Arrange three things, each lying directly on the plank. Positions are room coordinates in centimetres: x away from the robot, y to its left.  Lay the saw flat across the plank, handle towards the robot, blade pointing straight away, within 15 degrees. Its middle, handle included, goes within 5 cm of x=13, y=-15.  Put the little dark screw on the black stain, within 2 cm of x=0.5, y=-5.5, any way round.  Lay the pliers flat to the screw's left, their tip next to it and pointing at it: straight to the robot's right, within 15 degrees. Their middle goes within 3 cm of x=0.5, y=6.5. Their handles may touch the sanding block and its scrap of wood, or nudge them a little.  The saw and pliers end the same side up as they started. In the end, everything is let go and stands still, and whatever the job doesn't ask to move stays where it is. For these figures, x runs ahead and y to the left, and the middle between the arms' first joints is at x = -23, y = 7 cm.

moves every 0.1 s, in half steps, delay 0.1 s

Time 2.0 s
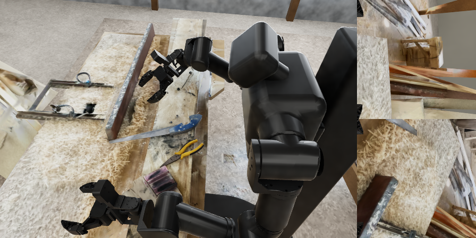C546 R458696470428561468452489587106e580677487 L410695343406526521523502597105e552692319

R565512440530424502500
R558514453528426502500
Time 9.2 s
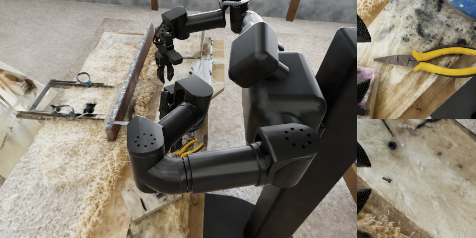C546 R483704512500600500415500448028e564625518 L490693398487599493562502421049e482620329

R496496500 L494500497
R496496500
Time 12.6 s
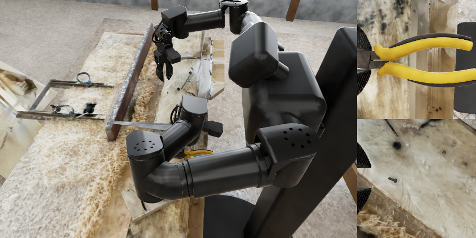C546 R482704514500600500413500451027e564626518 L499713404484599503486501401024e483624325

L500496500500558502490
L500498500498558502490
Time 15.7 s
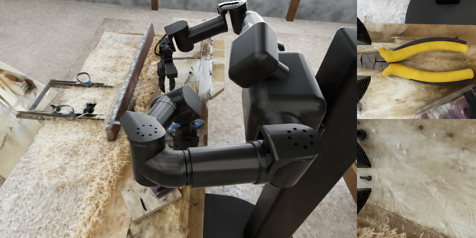C546 R485718508500600500404500473027e566627518 L506712405501599517400500503041e482615330

R502510498498498500473 L487442417
R504506498500498500482 L489458393
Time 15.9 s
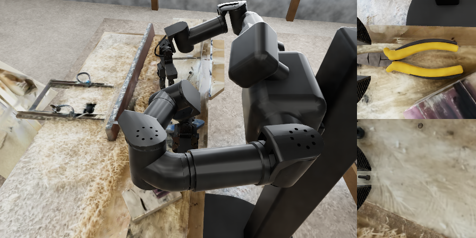C546 R485719508499600500404500473012e566627518 L505705399500598518400500503042e483612324

R504504498 L489464393
R504504498 L492472406
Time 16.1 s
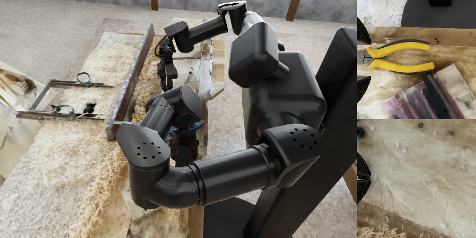C546 R484719508499600500404499473005e566627518 L504701388501598517400500503042e485610312

R504504498 L492476424
R504504498 L497486460
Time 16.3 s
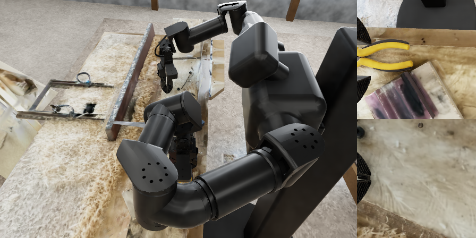C546 R484719508499600500404499473005e566627518 L503699381501598517400500503042e488609304

R504504500 L499494488
R504504500
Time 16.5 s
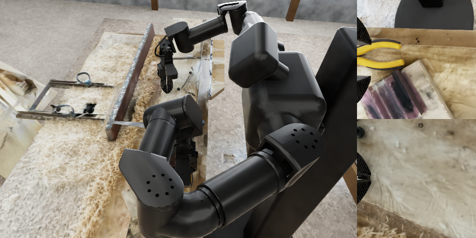C546 R484719508499600500404499473005e566627518 L502697376500598518400500503042e490609298

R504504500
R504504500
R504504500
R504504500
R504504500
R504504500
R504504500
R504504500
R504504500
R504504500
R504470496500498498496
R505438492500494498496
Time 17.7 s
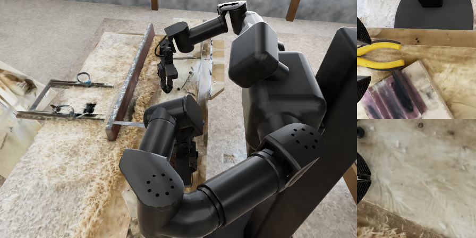C546 R485719508500600500404500472005e566627518 L502697376500598517400500504042e490609298

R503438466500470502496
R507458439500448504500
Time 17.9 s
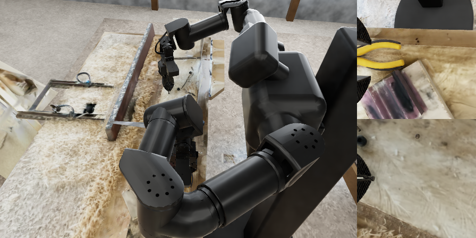C546 R486713506501600500405501467001e567624518 L502697376500598517400500504042e490609298

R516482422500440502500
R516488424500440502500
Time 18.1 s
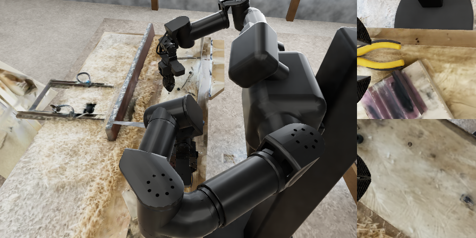C546 R488711501501600500411501454000e567623518 L502697376500598517400500504042e490609298

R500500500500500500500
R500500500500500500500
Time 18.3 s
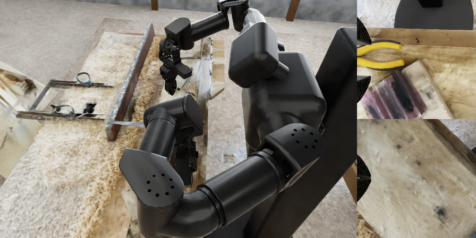C546 R490710494501600500422500437000e567623518 L502697376500598517400500504042e490609298

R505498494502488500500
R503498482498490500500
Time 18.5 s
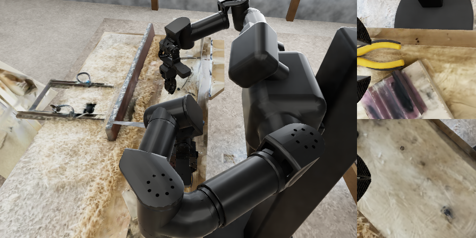C546 R490711495501600501422501437000e567623518 L502697376500598517400500504042e490609298

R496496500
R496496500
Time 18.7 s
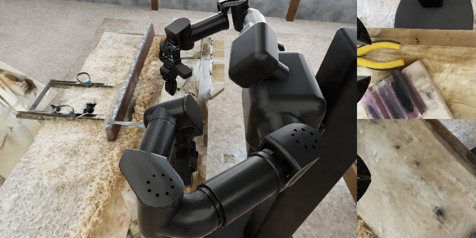C546 R491711493501600500424501435000e567624518 L502697376500598517400500504042e490609298

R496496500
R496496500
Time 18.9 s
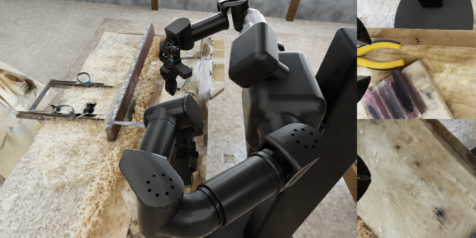C546 R491711493501600500424501435000e567624518 L502697376500598517400500504042e490609298

R488488521500508502514
R480480544500516502509
R472470569502524502517
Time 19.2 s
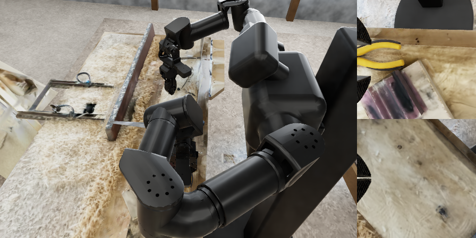C546 R490710494501600500423501437001e567624518 L502697376500598517400500504042e490609298

R467466581500530502512
R468470571500526504515
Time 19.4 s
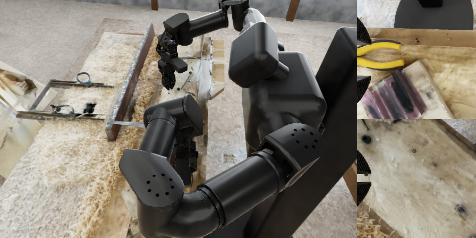C546 R488708501501600500418501443010e566623518 L502697376500598517400500504042e490609298

R473476558500522504510
R486486529500512502506
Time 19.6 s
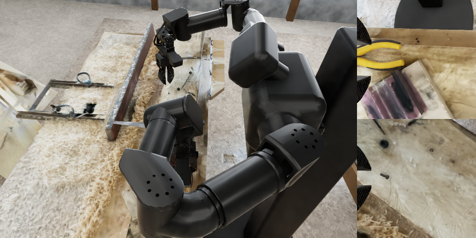C546 R484704510500600500412500453021e566623518 L502697376500598517400500504042e490609298

R493494511
hold
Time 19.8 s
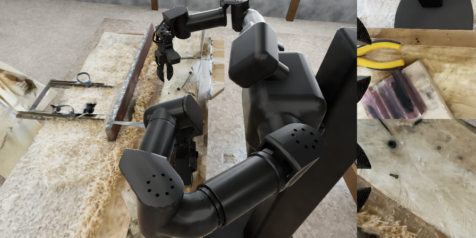C546 R483703512499600500410500456025e565624518 L502697376500598517400500504042e490609298

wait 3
R505516490500512500500
R512532479500526500500
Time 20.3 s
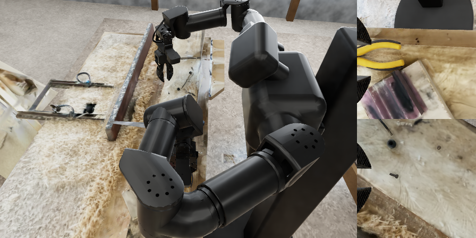C546 R482703512499600500409499458025e566623518 L502697376500598517400500504042e490609298

R527556464500534498500
R531568457500538496500
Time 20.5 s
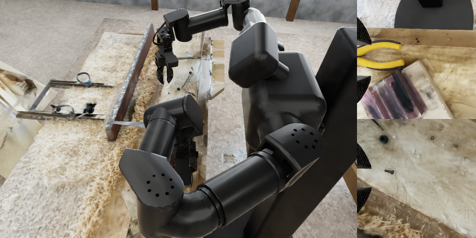C546 R483707510498600501405498469025e567622518 L502697376500598517400500504042e490609298

R526566470498522496500
R515556483498506498500
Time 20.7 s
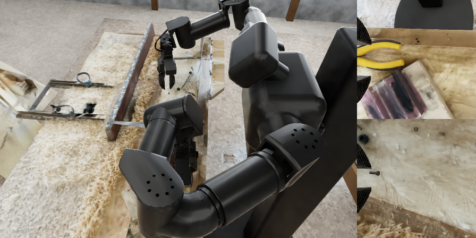C546 R485713506498600501402499480025e567623518 L502697376500598517400500504042e490609298

R508536497
R506522498
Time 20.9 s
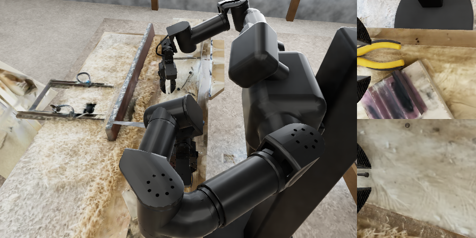C546 R486718505499600500402499482025e567624518 L502697376500598517400500504042e490609298

R502510500
R504506500
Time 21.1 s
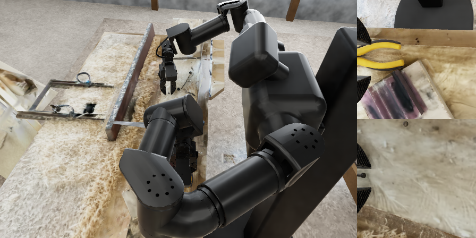C546 R486719505499600500402499482025e567625518 L502697376500598517400500504042e490609298

R504504500
R504502500
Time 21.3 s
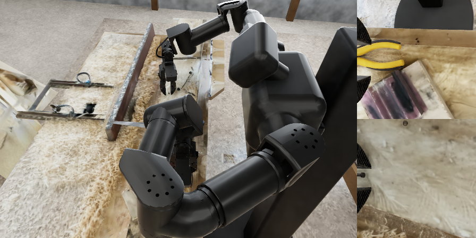C546 R486719505499600500402499482025e567625518 L502697376500598517400500504042e490609298

R504502500
R504502500
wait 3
